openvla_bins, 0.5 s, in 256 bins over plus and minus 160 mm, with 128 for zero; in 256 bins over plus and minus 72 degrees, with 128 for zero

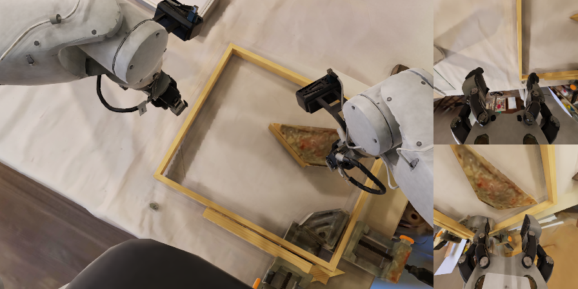R 229 19 795, 4 23 97, 87 -49 8, 71. L -99 -86 770, 8 16 98, 80 58 -15, 86. Camera 859, 0 -24 -97

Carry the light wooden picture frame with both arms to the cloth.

148 146 125 127 142 186 113 131 176 144 125 127 120 125
